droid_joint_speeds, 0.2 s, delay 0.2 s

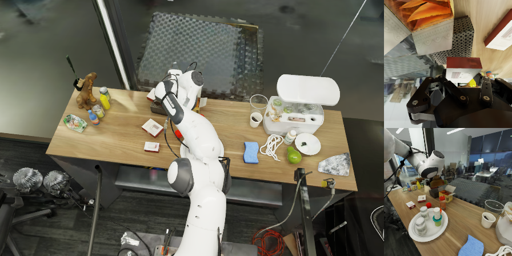R joints -6 65 34 -55 9 135 -70, 830 288 114, 23 61 -75, -94 35 0, 63. Camera 5 -3 1198, 52 7 -85, 14 -99 0

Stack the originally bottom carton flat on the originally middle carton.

[-0.22, -0.50, 0.06, -1.05, 0.17, 0.61, 0.03, 0.23]
